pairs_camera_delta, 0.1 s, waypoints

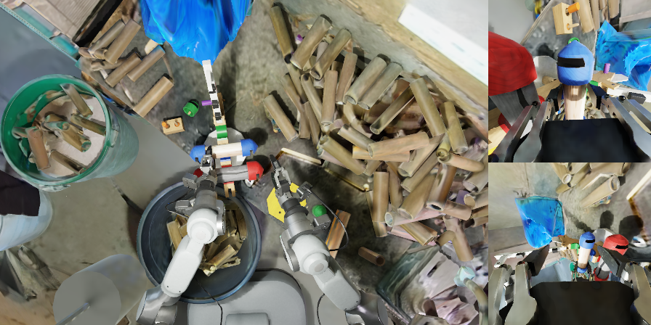R 84 7 1024, -32 -75 58, 10 59 81, 92. L -111 -31 1145, 3 -71 71, -12 -70 -70, 46. Camera 1321, 0 -8 -100

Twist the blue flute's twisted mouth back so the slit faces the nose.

R: position x=+0 y=+0 z=+1 rotation rx=+0.2 ry=-0.2 rz=-0.1 grip=+1 | L: position x=+2 y=+6 z=+22 rotation rx=-0.3 ry=+0.2 rz=+0.0 grip=-46
